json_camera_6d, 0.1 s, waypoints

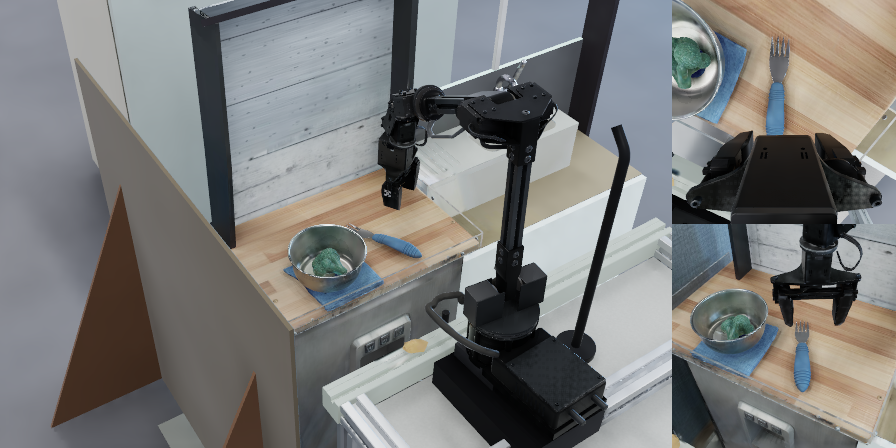R 99 -49 1363, -1 77 63, 45 -56 69, 51. Camera 960, 0 -76 -65
{"arm": {"position": [0.099, -0.049, 1.363], "rotation": [-0.893, -0.289, 0.345, 0.450, -0.563, 0.693], "gripper": 0.051}}

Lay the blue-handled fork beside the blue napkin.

{"arm": {"position": [0.103, -0.054, 1.362], "rotation": [-0.892, -0.292, 0.346, 0.453, -0.575, 0.681], "gripper": 0.052}}
